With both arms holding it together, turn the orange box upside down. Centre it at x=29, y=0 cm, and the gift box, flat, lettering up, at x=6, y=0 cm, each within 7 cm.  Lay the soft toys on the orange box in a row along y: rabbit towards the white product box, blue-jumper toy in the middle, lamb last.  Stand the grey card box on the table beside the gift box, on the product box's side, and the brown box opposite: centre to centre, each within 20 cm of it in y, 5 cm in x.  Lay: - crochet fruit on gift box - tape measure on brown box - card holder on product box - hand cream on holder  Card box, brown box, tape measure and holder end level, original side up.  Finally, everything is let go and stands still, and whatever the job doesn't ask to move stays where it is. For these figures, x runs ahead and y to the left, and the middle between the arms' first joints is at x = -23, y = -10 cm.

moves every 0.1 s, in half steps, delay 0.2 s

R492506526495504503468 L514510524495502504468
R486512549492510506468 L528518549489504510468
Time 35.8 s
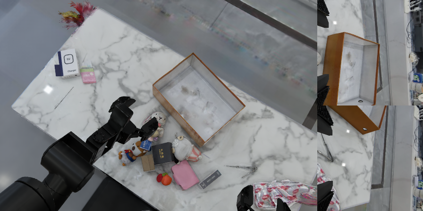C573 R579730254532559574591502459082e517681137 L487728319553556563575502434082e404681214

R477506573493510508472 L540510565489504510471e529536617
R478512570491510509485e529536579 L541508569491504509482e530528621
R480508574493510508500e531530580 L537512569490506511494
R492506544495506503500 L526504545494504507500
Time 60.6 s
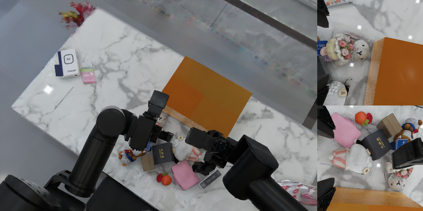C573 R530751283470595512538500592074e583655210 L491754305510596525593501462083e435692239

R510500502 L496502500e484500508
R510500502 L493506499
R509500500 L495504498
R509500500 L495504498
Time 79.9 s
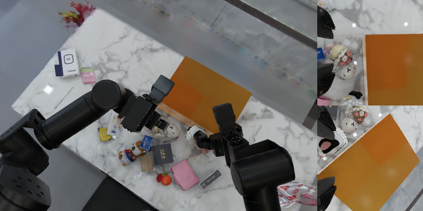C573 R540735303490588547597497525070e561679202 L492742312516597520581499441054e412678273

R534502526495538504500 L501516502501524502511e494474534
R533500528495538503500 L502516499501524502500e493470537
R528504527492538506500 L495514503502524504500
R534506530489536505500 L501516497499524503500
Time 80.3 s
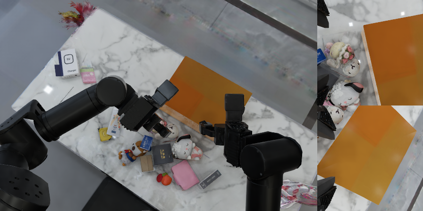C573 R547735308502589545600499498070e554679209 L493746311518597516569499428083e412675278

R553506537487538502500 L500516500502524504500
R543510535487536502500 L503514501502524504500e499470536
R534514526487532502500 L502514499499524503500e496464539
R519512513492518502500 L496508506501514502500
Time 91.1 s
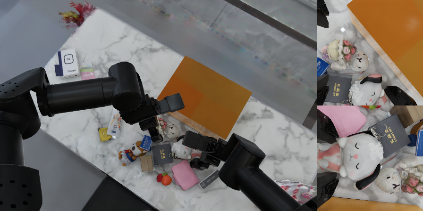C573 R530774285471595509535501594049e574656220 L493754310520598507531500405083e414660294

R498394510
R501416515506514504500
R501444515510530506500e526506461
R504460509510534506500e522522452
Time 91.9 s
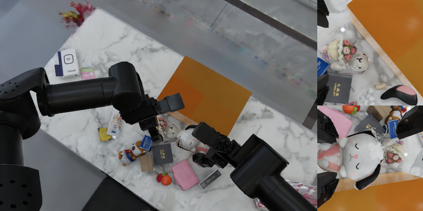C573 R532748288471592525560497580049e586651210 L493754310520598507531500405083e414660294

R507472519509536509500
R515478522509536509500
R515480526511534508500
R522488527511536508500
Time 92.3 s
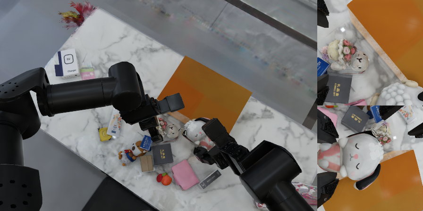C573 R535742292474589539579497561049e587656203 L493754310520598507531500405083e414660294

R520492528509536509500
R523498531507536510500
R521498534509534509500
R522500532503534507500e463542493
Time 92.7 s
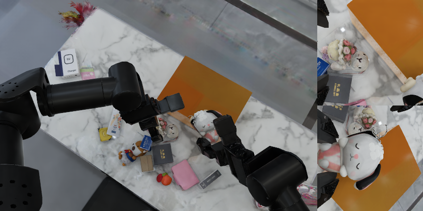C573 R540739298481584551593498538049e584663198 L493754310520598507531500405083e414660294

R520502528499536507500e456540505
R518502529492536506500
R524506526484534503500
R523504529484534503500
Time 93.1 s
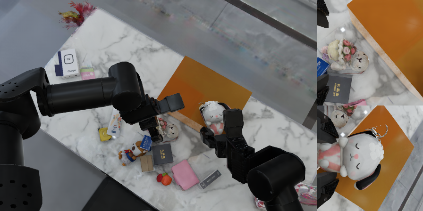C573 R544739305492583555599501513049e577669198 L493754310520598507531500405083e414660294

R525502530484534503500
R521504526484534503500
R519504522483534501500
R517514518483534501500
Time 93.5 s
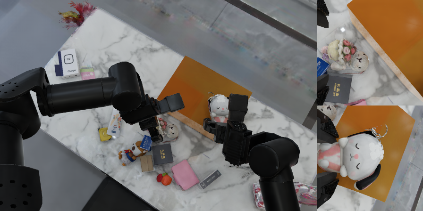C573 R549740310502589545599503488049e568671208 L493754310520598507531500405083e414660294

R516518519484532503500
R510512511490520502500e494480529
R506512504494516501500e504482518
R509518500492516497500
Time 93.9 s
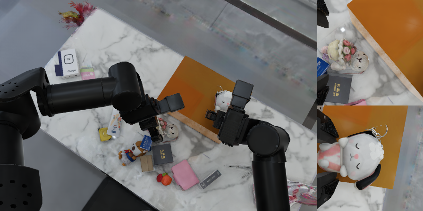C573 R551742313510594534594503466049e560670217 L493754310520598507531500405083e414660294

R499514498494510501500
R496510502
R504510503
R501512502e512488506
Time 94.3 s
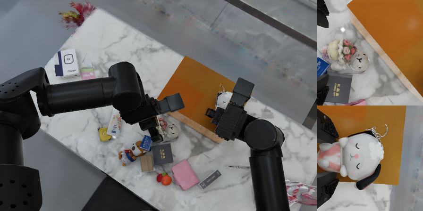C573 R552745313512595529591501458049e560668220 L493754310520598507531500405083e414660294

R499514503e514486507
R506514499
R502508499499500498520
R500502500499500498520
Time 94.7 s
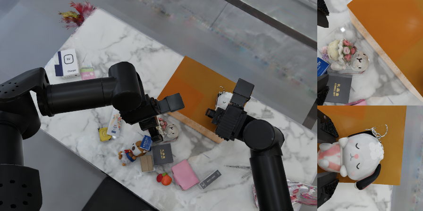C573 R552748314512595529590502457049e561667220 L493754310520598507531500405083e414660294

R501500502500500500516
R499500503500498500507
hold
hold
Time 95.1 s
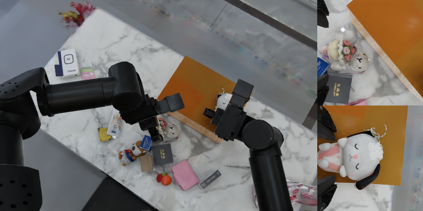C573 R552748313512595528590501457067e561667221 L493754310520598507531500405083e414660294

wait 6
R498472496
R496444491
R496430491
R496430486
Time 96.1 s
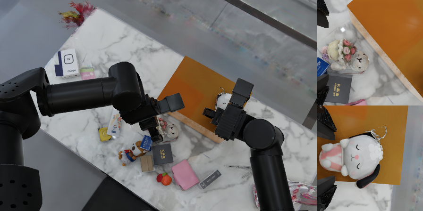C573 R552745313513595528591500458068e562666220 L493754310520598507531500405083e414660294

R498432486e531492485
R511452468504490500500e554490464
R531472448507478497500 Le500488509
R523488456505482497500 Le501486511
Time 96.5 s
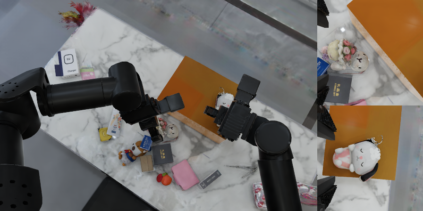C573 R551731309511595529591502459068e567666217 L493754310520598507531500405083e414660294

R516498455504480500500 L495502504
R523502445507476501500 L495502503
R536506441506480499500 L496502502
R525504442505478502500 L504504498502500504495
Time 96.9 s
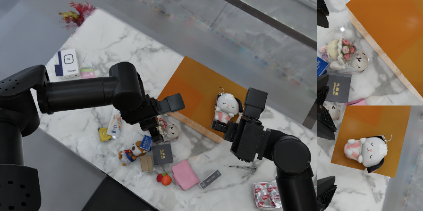C573 R556728300507594534596502474068e577665206 L494754310520598506530500405083e414659295

R526504439507474501500 L514506496503502505500
R531504443506478499500 L520504491
R525504442506478499500 L519504493502502504500
R528502438506476499500 L518508491505502506500
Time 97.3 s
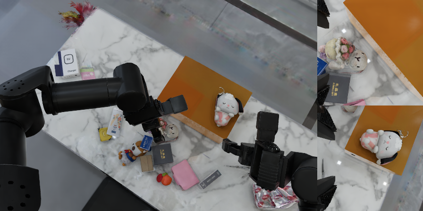C573 R563730288501592539600503491068e586663192 L495755309518598507530502405080e417660295

R526504439504478500500 L522506490503502505500
R525502442506478499500 L523508487501502506500e535498508
R526504437506476499500 L525508493503500507500e540496510
R524508438504476500500 L524508491504502505500
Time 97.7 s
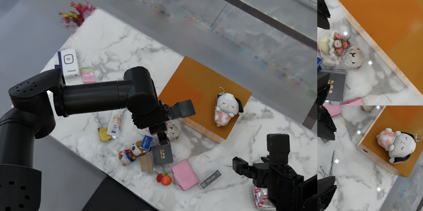C573 R569730276494590543600503508068e592658177 L499756307514599509528505404078e423662295

R516506446504478500500 L519506493504502505500
R514506451503482501500 L513506494
R511506457503486501500 L513504494499502503500
R511506466503488501500 L507504497502502504500e517490508
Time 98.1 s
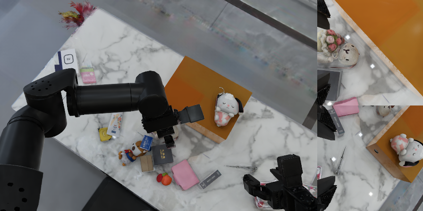C573 R575731265487588546597502524068e597648163 L504757306511599512527509404078e430663296

R506506471500490500500 L508502498e513488509
R505506478500494500500 L505502497
R503504483501494502500 L504502500
R503504483501494502500 L505502497501500502500
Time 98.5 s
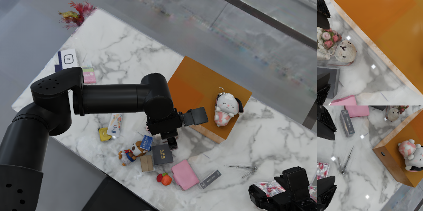C573 R578731259484587546595501532068e598643157 L506758305509599512526510404078e433662297

R503504483502496499500 L505502497
R503504483502496499500 L507502497501500502500
R503504483500494500500 L504504498e516490506
R501502488 L503502496e511488508
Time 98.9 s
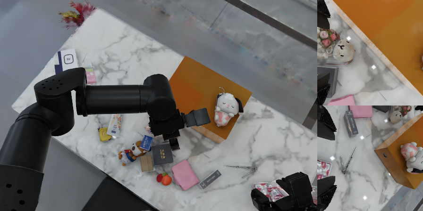C573 R579731257482587547594501535068e598640154 L507758305509599513526510404078e435662297

R499502494
R496502497 L495500504
R498502496 L495502504
R498502496 L497502504
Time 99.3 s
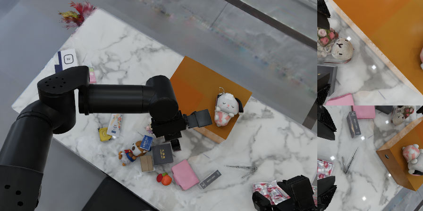C573 R580732255481587546593500537068e598639152 L508758304508599513526510404078e436661297

R498502496
R496502497
R498502496
hold
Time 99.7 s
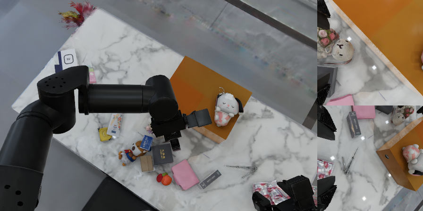C573 R580732255481587546593500537068e598639152 L508758304508599513526511404078e437661297

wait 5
L503518496499502507500
L506538495497504512500
L508544498497504508500
L501542511
L496542511
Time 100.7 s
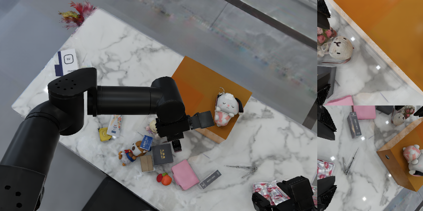C573 R579732255481587546593501537068e598639152 L509763304504599512524511404078e442662296

L498542505
L501542502
L498540501
L497526499
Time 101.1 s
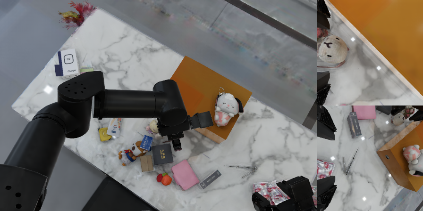C573 R579732255481587546593501537068e598639152 L509772306503599512524511404078e446663295

L497522499
L500524500
L499524498
L499514498
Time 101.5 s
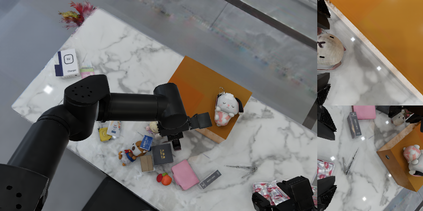C573 R579732255481587546593501537068e598639152 L509777307503599512524511404078e448664293

L498506496500500500494
L499502498500500500494
L499500498498500501488
L497500499501500502488
